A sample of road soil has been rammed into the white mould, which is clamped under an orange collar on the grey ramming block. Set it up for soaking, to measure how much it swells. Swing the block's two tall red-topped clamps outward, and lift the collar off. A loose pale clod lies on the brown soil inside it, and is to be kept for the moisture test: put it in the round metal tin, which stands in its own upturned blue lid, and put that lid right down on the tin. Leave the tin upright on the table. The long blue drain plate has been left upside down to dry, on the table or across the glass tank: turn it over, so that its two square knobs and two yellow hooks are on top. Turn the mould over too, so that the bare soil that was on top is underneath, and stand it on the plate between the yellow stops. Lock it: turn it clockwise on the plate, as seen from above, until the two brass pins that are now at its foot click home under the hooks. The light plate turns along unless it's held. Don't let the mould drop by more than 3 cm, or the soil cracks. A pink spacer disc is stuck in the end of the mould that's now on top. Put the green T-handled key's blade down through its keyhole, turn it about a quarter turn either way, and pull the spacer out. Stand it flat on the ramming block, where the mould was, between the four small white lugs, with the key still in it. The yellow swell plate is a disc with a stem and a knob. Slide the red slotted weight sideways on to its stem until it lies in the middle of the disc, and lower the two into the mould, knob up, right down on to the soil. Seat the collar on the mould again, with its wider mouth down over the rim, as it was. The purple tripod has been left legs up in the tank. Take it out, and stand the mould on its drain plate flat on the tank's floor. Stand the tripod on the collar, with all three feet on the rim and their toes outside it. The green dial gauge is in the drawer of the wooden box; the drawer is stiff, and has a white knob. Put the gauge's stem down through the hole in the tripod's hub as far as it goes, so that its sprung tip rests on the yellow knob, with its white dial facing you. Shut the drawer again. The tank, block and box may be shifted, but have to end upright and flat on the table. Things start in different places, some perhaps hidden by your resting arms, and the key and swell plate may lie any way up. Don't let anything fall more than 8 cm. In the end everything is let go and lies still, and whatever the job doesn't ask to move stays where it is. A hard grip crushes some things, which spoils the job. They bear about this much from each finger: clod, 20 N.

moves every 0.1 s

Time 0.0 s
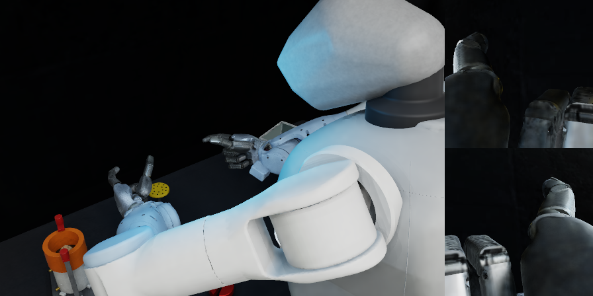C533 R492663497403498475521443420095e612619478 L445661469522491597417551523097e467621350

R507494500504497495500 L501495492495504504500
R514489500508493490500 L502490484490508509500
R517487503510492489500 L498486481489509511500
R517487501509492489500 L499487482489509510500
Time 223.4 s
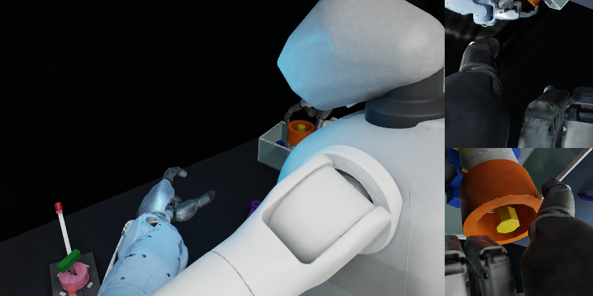C533 R566664531487598489561499421093e650597472 L486643425563540566428497570075e472601302

R492459488499495502460
R485468474498490502460
R490483483499494501476
R498495496500499500495
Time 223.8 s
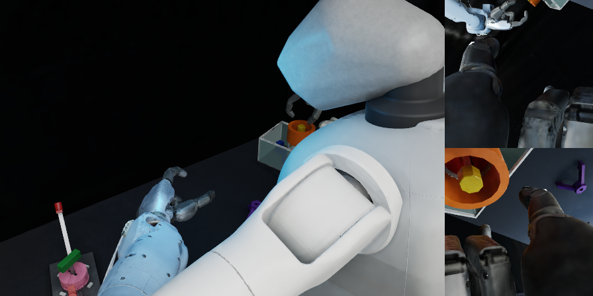C533 R562654525486598486568499427048e652595471 L486643425563540566428497570075e472601302

hold
hold
hold
R488507490499496500500e494503504
R459526461498485500500e479511513
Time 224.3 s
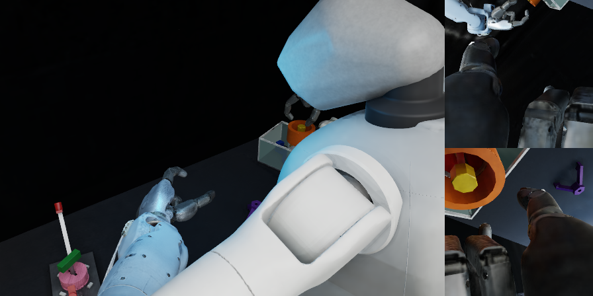C533 R557657521487598485572499430047e649597472 L486643425563540566428497570075e472601302

R429545422496473501500e462520520
R419552389493465503500e450528521
R428546374492464505500e447532516
R447533383492470506500e454530508
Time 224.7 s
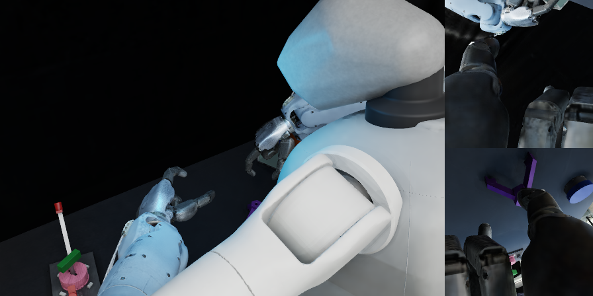C533 R530674481492596473594498467047e633606479 L486643425563540566428497570075e472601302

R471517422494481505500e470520503
R490505468497492502500e488508501
R498501494
hold
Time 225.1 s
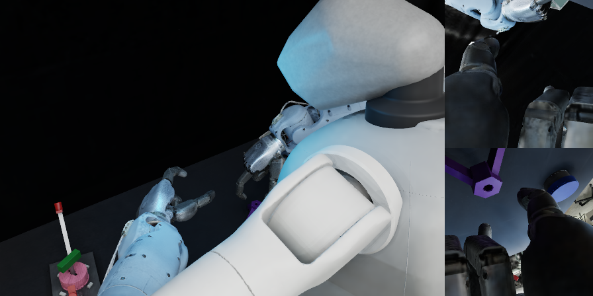C533 R523679461494594466599501483047e625611480 L486643425563540566428497570075e472601302

hold
hold
R501505501
R501511504
R501510503
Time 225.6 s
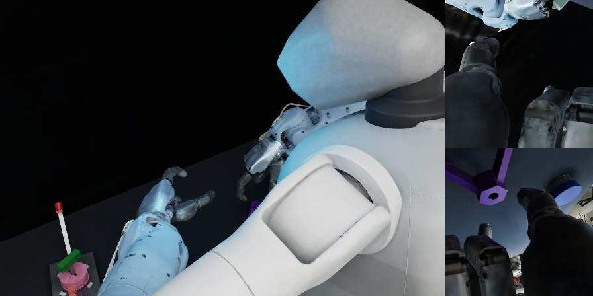C533 R523681462494594466599500483047e625612480 L486643425563540566428497570075e472601302

R501511501
R500513500
R500514499
R500511499
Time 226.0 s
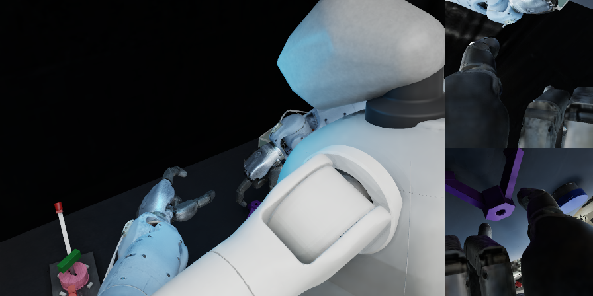C533 R523687463494594466599500483047e624614479 L486643425563540566428497570075e472601302

R500505500500501500465
R500501500500501500465
R500500501500500500486
R500501501500500500486
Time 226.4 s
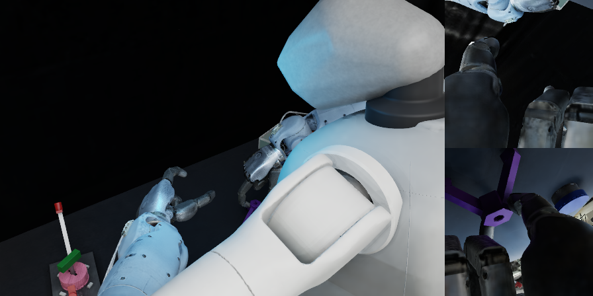C533 R523687462493594466598501483027e624614479 L486643425563540566428497570075e472601302

R500501501500500500486
R504481506501502500490
R507460512501503500490
R513457525500506500488
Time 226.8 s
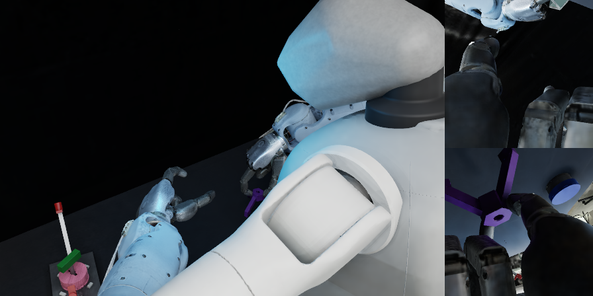C533 R525677466492594466598500479026e629610479 L486643425563540566428497570075e472601302

R520463533500509500488
R523466536500509500488
R522465536500509500490
R521465537500509500490
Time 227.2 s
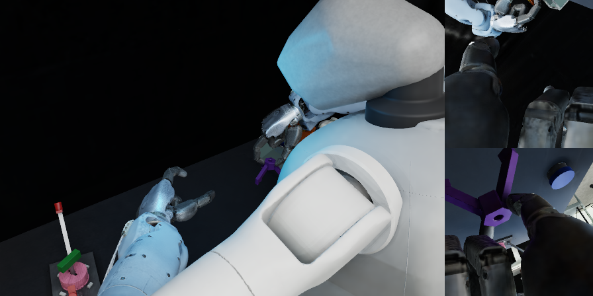C533 R534662481488594468594500466026e640602477 L486643425563540566428497570075e472601302

R522465537500509500490
R522465536500510500490
R522465536500510500490
R522465536500509500490
